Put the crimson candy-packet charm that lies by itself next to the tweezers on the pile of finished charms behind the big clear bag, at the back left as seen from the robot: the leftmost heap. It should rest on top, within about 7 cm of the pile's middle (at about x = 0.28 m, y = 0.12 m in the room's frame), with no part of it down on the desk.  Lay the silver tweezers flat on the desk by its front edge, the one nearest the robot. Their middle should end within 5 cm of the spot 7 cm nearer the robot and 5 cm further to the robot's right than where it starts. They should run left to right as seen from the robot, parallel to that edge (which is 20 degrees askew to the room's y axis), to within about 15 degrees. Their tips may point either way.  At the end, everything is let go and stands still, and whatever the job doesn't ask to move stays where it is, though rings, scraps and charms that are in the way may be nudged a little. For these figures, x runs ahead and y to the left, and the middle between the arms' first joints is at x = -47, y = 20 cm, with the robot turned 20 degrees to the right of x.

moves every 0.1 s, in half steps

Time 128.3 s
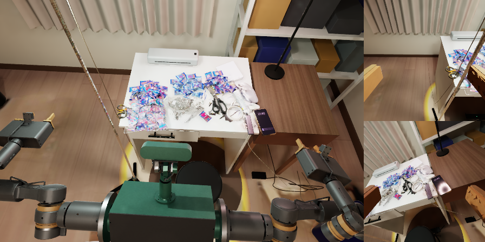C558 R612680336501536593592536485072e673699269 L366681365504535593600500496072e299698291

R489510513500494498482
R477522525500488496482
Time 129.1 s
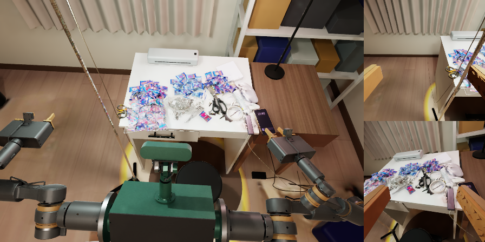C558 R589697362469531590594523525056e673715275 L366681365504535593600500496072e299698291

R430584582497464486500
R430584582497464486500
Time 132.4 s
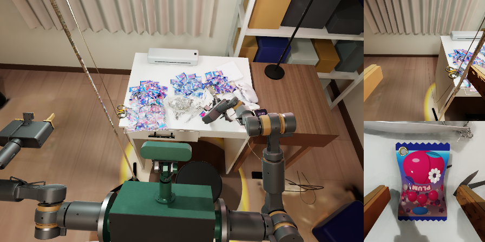C558 R536770421469591528568500574056e563656340 L366681365504535593600500496072e299698291

hold
hold
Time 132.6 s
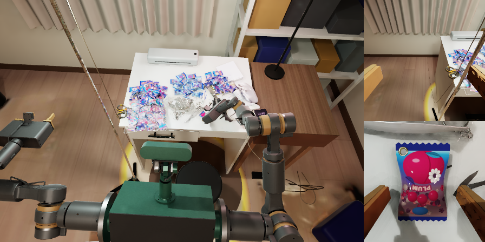C558 R536770421469591528568500574056e563656340 L366681365504535593600500496072e299698291

R500500500500500500471
R500500500500500500471
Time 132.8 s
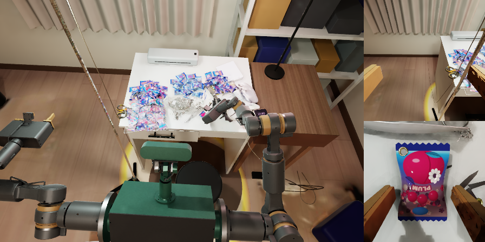C558 R536770421469591528568500574043e563656340 L366681365504535593600500496072e299698291

R500500500500500500480
R500500500500500500489
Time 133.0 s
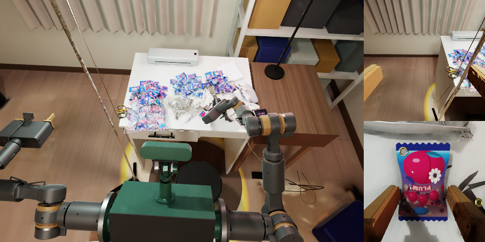C558 R536770421469591528568500574039e563656340 L366681365504535593600500496072e299698291

R500500500500500500489
R500500500500500500489
R498478500
R494456502
